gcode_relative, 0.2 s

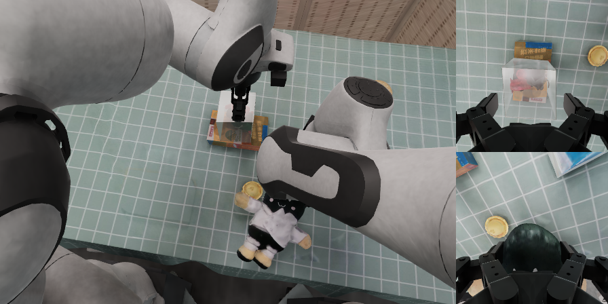R 260 -74 101, -17 14 -97, -36 -93 -8, 69. L 431 64 160, 0 1 -100, -100 -9 -1, 85. Camera 28 23 827, 38 6 -92, 16 -99 0

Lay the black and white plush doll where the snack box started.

T1 G91 G1 X1.8 Y0.7 Z13.8 A0.1 B0.0 C-8.1 S29.3
T2 G91 G1 X-5.5 Y1.6 Z22.8 A-1.6 B0.1 C-0.5 S85.0
